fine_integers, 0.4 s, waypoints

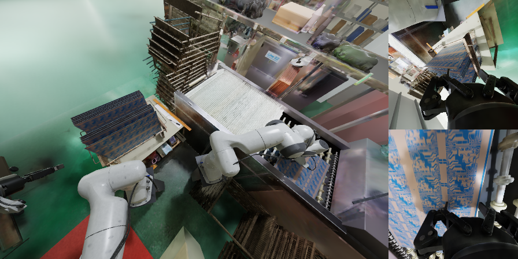R -122 -1032 176, -6 -11 -99, 91 41 -10, 88. L 135 582 437, 51 -46 -72, 12 87 -47, 87. Camera -105 0 1104, 42 -22 -88, -25 -96 12
-12180,-103160,17594,16859,26309,-1979,8760,13479,58221,43719,-202,24970,-6730,8703

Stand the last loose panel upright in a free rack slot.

-13196,-104066,16728,16692,26274,-1767,8738,13507,58227,43726,-201,24971,-6731,8760
